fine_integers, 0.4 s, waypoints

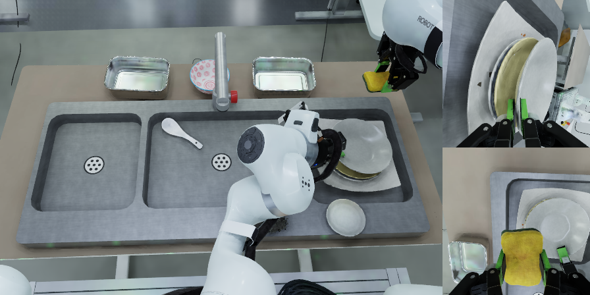R 515 -406 233, 0 -1 -100, -100 -8 0, 44. L 397 -320 87, 26 -73 -63, 25 -58 77, 7. Camera -4 4 878, 48 -3 -88, -4 -100 2
51501,-40633,23264,23016,-21300,45,4412,39668,-32003,8683,22210,4305,1652,690

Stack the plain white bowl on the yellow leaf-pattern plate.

51502,-40632,23264,23023,-21298,66,474,39864,-32007,7434,22187,4321,1654,0
